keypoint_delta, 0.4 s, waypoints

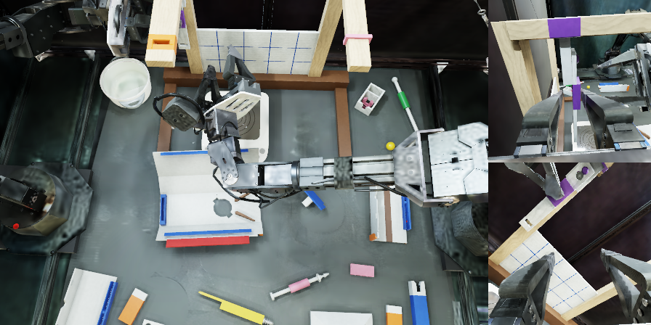R -41 574 414, -15 -8 99, 61 -79 3, 60. L -121 547 490, 100 -2 -3, -3 2 -100, 23. Camera 836, 0 93 36, 100 0 0

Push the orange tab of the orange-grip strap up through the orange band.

R500500500 L503500498498498492500498501
